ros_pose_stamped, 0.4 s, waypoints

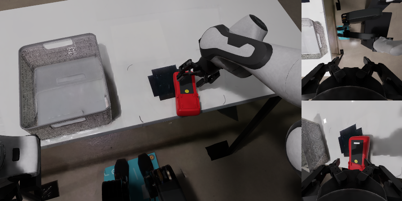R 677 -234 80, 8 50 -86, -14 -85 -51, 85. L 327 256 318, 0 1 -100, -100 -2 0, 85. Camera 148 20 901, 50 -11 -86, -21 -98 0
right_pose: {position: {x: 0.6771, y: -0.2343, z: 0.0801}, orientation: {x: -0.962, y: 0.078, z: -0.021, w: 0.262}}
right_gripper: {position: 0.0849}
left_pose: {position: {x: 0.3268, y: 0.2557, z: 0.3179}, orientation: {x: -0.713, y: 0.701, z: 0.004, w: 0.005}}
left_gripper: {position: 0.0850}

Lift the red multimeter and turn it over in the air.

right_pose: {position: {x: 0.6757, y: -0.2349, z: 0.0742}, orientation: {x: -0.992, y: 0.090, z: -0.009, w: 0.085}}
right_gripper: {position: 0.0846}
